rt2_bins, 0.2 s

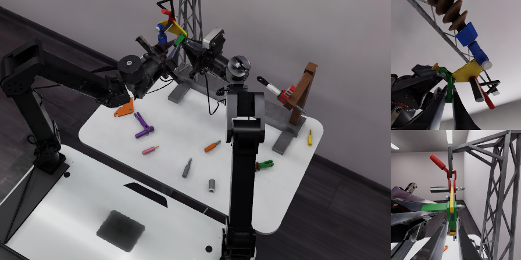R 417 75 321, 8 97 23, 100 -7 -3, 16. L 383 85 347, 99 -10 10, 1 77 63, 12. Camera -399 -397 1233, 51 27 -82, 48 -88 0

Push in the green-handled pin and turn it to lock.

0 126 129 128 128 128 130 170 128 128 128 128 128 127 255
